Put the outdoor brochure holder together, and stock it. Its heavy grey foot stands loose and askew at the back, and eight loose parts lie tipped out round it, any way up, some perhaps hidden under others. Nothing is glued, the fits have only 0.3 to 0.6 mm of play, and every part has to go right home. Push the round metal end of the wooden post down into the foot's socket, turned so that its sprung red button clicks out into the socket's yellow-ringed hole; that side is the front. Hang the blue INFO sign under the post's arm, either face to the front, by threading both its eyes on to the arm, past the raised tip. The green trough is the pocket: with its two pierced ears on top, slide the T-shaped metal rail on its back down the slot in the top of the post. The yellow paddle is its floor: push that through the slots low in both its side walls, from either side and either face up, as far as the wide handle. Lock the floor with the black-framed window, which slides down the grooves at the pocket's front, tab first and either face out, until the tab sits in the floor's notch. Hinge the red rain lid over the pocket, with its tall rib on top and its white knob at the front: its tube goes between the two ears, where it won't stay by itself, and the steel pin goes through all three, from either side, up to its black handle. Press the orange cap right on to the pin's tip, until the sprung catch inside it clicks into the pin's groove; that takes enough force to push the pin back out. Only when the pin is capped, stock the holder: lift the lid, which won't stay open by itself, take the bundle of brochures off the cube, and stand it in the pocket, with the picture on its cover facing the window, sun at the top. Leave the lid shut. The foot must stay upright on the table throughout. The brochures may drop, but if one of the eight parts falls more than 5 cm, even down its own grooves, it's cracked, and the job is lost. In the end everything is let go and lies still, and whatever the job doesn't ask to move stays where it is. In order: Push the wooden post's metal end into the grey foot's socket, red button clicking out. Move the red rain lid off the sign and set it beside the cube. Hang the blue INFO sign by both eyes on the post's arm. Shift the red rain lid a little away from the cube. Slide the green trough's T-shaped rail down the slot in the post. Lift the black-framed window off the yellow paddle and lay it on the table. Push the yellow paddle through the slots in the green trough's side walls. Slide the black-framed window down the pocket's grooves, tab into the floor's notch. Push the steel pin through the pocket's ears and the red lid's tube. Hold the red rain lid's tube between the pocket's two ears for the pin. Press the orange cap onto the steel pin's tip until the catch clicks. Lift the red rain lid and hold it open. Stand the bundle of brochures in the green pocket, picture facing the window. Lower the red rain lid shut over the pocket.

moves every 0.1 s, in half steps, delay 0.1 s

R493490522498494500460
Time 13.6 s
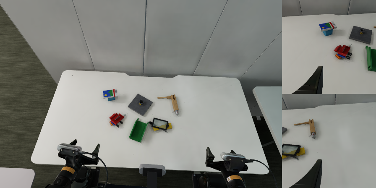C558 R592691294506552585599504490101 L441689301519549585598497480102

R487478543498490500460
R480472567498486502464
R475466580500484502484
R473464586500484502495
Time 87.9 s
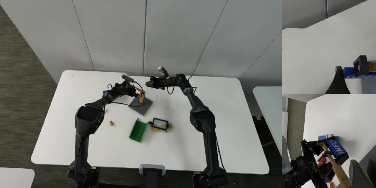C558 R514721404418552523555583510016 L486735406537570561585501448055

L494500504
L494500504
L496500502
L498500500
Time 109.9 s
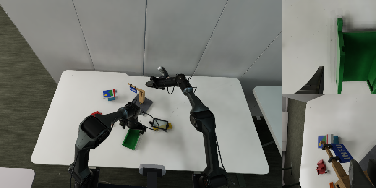C558 R514721404418552523555583510016 L489744334497599486592497460099

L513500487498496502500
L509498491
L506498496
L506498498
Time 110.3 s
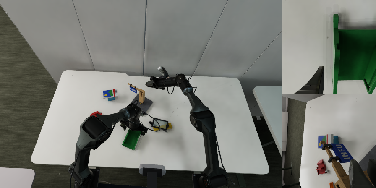C558 R514721404418552523555583510016 L490745333497599485592498462099

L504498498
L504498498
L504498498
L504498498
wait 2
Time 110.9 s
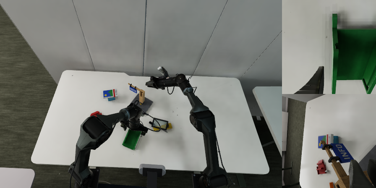C558 R514721404418552523555583510016 L491745332496599485593498462099

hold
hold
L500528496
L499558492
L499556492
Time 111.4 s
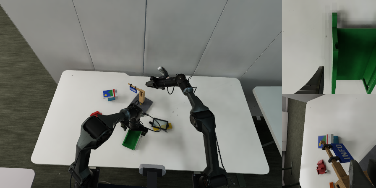C558 R514721404418552523555583510016 L491745332496599485593498462099

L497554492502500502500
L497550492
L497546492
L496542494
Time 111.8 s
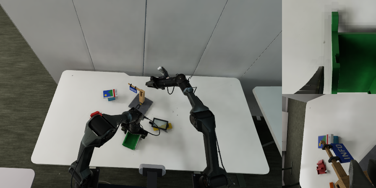C558 R514721404418552523555583510016 L491755330495599484593499463099

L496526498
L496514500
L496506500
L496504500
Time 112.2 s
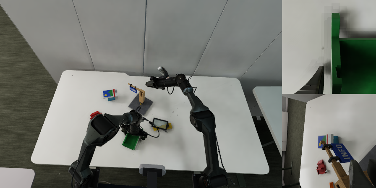C558 R514721404418552523555583510016 L491759330495599485593499463099

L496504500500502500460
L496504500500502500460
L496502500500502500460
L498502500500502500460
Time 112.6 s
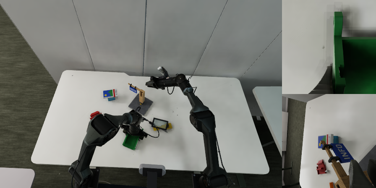C558 R514721404418552523555583510016 L491759330495599485593499463078

L498502500500502500460
L498502500500500500460
L498470500
L498436498
L498442500
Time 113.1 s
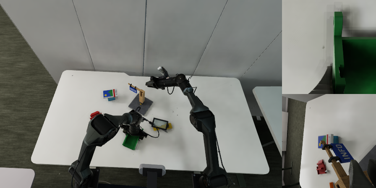C558 R514721404418552523555583510016 L490758329495599485593499462078

L500454502
L504474506
L504480506
L504480508
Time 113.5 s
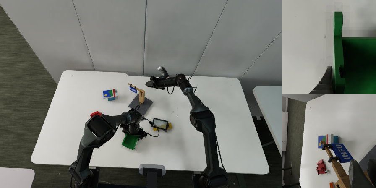C558 R514721404418552523555583510016 L490754329494599484593499462078

L506480508
L506484508
L504490506
L502494504
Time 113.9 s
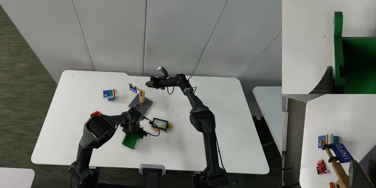C558 R514721404418552523555583510016 L490752329495599484593499462078

hold
hold
hold
hold
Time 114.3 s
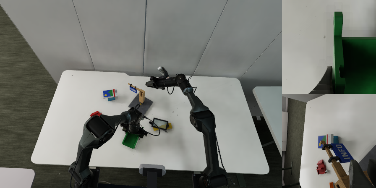C558 R514721404418552523555583510016 L490752329495599485593499462078

R523498489 L503484518506500498490
R545496477498500498500 L504468536512500493490
R564490464 L505454554519500491490
R574478459 L506446562523500489490
R575474455 L506442566527502488490
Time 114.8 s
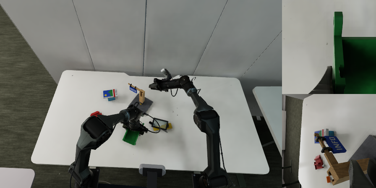C558 R521722399419554522557582508016 L491746335499600492593498463078

R552478469 L507460548519502491490
R548482463 L507462548521502489490
R549484449 L507458554523500487490
R554484436 L508448564529500484490
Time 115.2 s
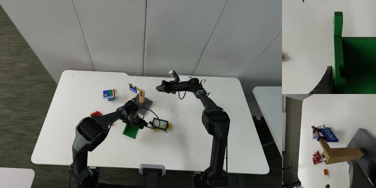C558 R532719394419554523557582508016 L492739343503600502593498463078

R541486453 L507460552523502487490
R533486458 L508458556525502484490
R527486454502498504500 L506452562529502482490
R523488454 L506452560529502484490
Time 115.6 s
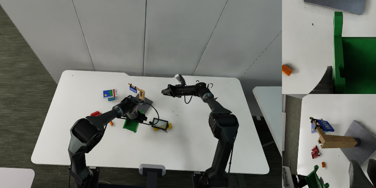C558 R538718387419554524557582508016 L492733350509599513593496463078

R514490469 L506448566533502482490
R505490484 L504446570537502482490
R499492490 L506454560531502484490
R497492490 L504452562535502482490
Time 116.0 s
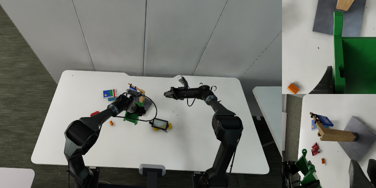C558 R542717383419553525557582509016 L492724361520593530593493463078

R497492490 L502450566539502482490
R497492490 L503462552531502486490
R497492492 L502458556535502484490
R500496496 L500454560539502483490
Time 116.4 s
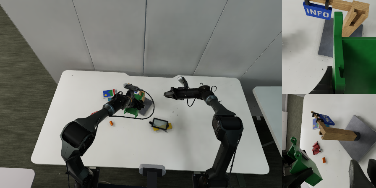C558 R541716382418552524556582510016 L492718370527585545592491462078

L500450568547502481490
L501446572551502479490
L502452568553502481490
L504458564553502481490
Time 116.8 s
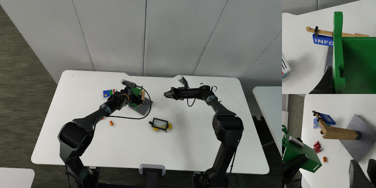C558 R541716382418552524555583510016 L491712380535570562591492459078

L512474555553504481490
L517490549551506483490
L530518530545510485490
L537528514537514488490
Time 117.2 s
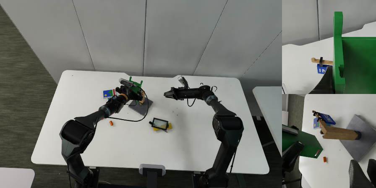C558 R541716382418552524555583510016 L493709389542548577589494455078

L536530506529514490490
L530520502522512493490
L528514498518508493490
L526514494514508495490
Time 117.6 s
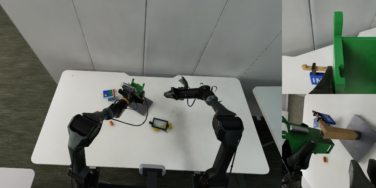C558 R541716382418552524555583510016 L497715390548536580586496450078

L524514492512508495490
L518514493508506497490
L518514493508506497490
L516510493508506497490
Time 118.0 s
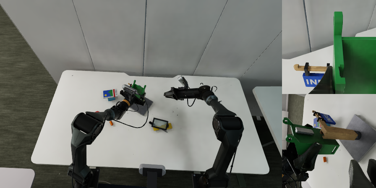C558 R541716382418552524555583510016 L499717390551533580585496448078

L512508495508504497490
L510508495506502498490
L508508497506502498490
L508510497
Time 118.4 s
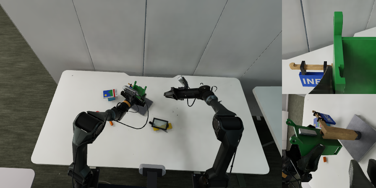C558 R541716382418552524555583510016 L500719389552531580584496446078

L506506498
L506502498
L506500498
L506500498
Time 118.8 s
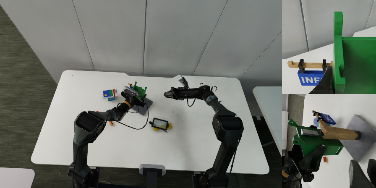C558 R541716382418552524555583510016 L500720389552531579584496446078

L506500498
L504500498
hold
hold
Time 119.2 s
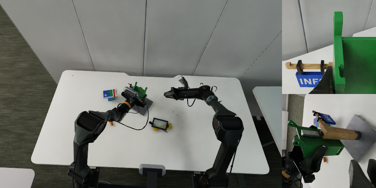C558 R541716382418552524555583510016 L501720389553530579584497445078

hold
hold
L502502502
L504506504
L506506506
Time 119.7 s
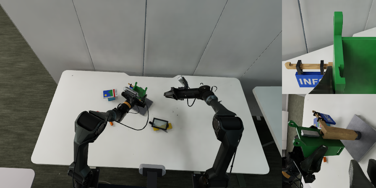C558 R541716382418552524555583510016 L501721389553529580584497445078

L506504508
L507498510
L504494508
L502496506
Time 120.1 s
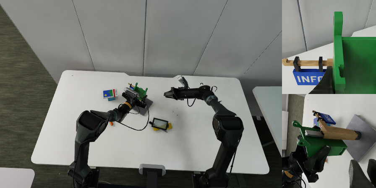C558 R541716382418552524555583510016 L502722389553530579584497445078

L502498506
L502502504
L502504504
L502506504
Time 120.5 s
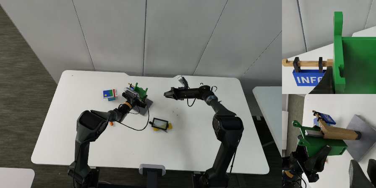C558 R541716382418552524555583510016 L502722389553529580584497445078

L500508504
L500512504500502500490
L500518504
L500516502
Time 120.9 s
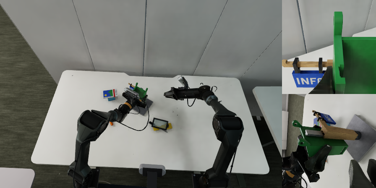C558 R541716382418552524555583510016 L502723389554527580584497445078

L498514502
L498502504
hold
hold
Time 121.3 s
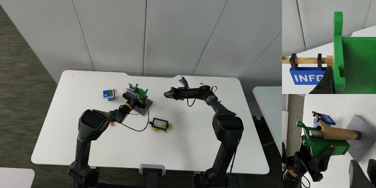C558 R541716382418552524555583510016 L503725389554529579583497445078

hold
hold
hold
hold
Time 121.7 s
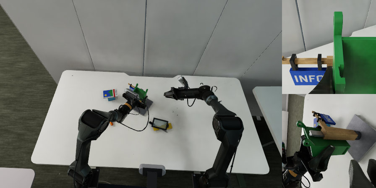C558 R541716382418552524555583510016 L503725389554528579583497444078

hold
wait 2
L500506500
L500512498
L502516498
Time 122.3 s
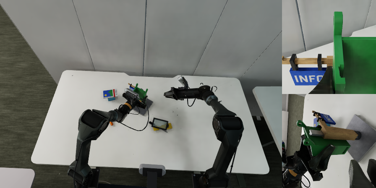C558 R541716382418552524555583510016 L502725390554529579583497444078

L502516500
L502512500504498498490
L502512500
L500512500
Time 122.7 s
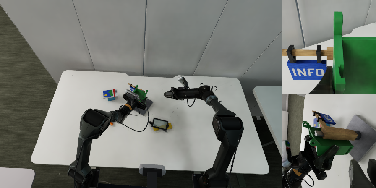C558 R541716382418552524555583510016 L502729389554530579583497445078

L500512500
L502510500
L502512500
L502512500
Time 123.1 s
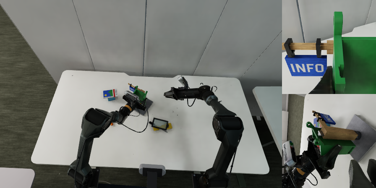C558 R541716382418552524555583510016 L502731389554529579583496445078

L502512500
L502510500
L502508500
L502506500
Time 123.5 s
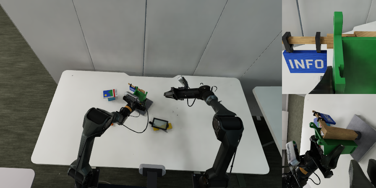C558 R541716382418552524555583510016 L503733390554528579583496445078

L500506498
L500506498
L500506498
L500506498
L500506498
L500506498
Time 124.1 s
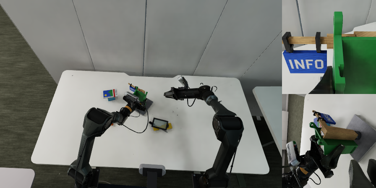C558 R541716382418552524555583510016 L503733390554528580583497445078

L500506498
L500504498
L500504498
R493508490502494496540 L500504498
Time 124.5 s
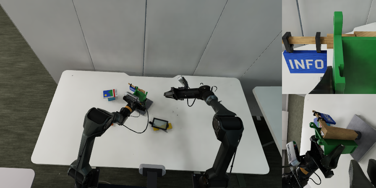C558 R541716382418552524555583510016 L503733390554527580583497445078

R487516483503488490540 L500504498
R478530469509476479540 L500504498500500502516
R473544458510468473540 L500504498500500502516
R473548452514462469528 L500504498500500502512
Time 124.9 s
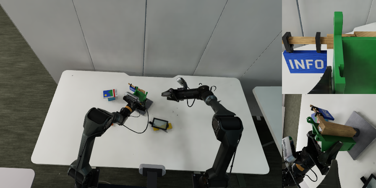C558 R540718379419556520559579515073 L503733390553527580584497445085

R477550451514460467511
R481550453516460467500
R485550455516460467500
R489548457516462469500 L485494477
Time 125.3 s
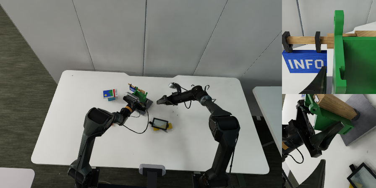C558 R536725371426567507565568535092 L503734390553527580584498445092

R491546460516462469500 L467488454
R496540466516464473500 L456478437
R498534472516468475500 L452468433
R499528478515472479500 L454466437
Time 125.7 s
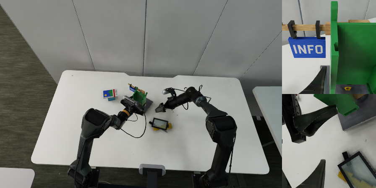C558 R535731365437577497564555553092 L498733381553529579584497445092

R499520488511482485500 L470474462
R501520486513476483500 L485482483
R503526480515470479500 L496486496
R502530476516462475500 L498490498
